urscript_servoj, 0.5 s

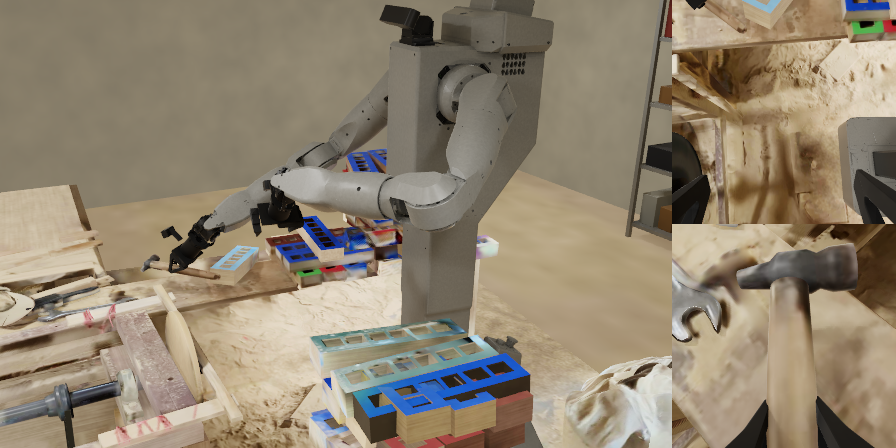R joints -34 -34 48 55 -88 -10 -49, 730 -430 885, 50 -44 -74, -65 -76 1, 26. L joints 63 48 -82 -108 39 37 37, 503 -5 1137, 2 -63 -78, -100 -1 -2, 89. Camera 955 1766 1819, -32 -88 -34, -94 34 0
servoj([-0.5969, -0.5895, 0.8412, 0.9614, -1.5421, -0.1762, -0.8586]) # right
rq_move(183) # right
servoj([1.0954, 0.8294, -1.4379, -1.8846, 0.6720, 0.6433, 0.6530]) # left
rq_move(2) # left

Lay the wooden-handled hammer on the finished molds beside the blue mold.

servoj([-0.5665, -0.7675, 0.8471, 1.1868, -1.5448, -0.3178, -0.7587]) # right
rq_move(232) # right
rq_move(0) # left
